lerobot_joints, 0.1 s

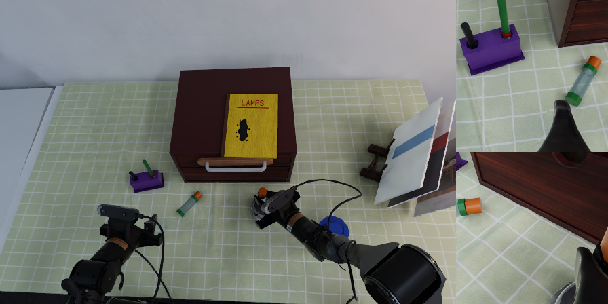R joints 39 100 -33 -6 -40 3, 321 -18 95, 66 61 -44, 67 -74 -4, 24. L joints -6 38 -32 -3 41 2, 213 270 204, 74 -9 -67, -12 -99 1, 43. Camera 3 -11 945, 47 10 -88, 7 -99 -8
{"right_j1.pos": 39.0, "right_j2.pos": 99.7, "right_j3.pos": -32.9, "right_j4.pos": -6.2, "right_j5.pos": -40.5, "right_j6.pos": 3.0, "right_grip.pos": 24, "left_j1.pos": -5.8, "left_j2.pos": 38.3, "left_j3.pos": -32.3, "left_j4.pos": -3.4, "left_j5.pos": 41.2, "left_j6.pos": 1.5, "left_grip.pos": 43}

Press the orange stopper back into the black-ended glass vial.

{"right_j1.pos": 40.7, "right_j2.pos": 99.9, "right_j3.pos": -32.7, "right_j4.pos": -1.9, "right_j5.pos": -39.8, "right_j6.pos": -1.3, "right_grip.pos": 0, "left_j1.pos": -4.7, "left_j2.pos": 38.0, "left_j3.pos": -32.2, "left_j4.pos": -4.3, "left_j5.pos": 41.1, "left_j6.pos": 3.4, "left_grip.pos": 44}
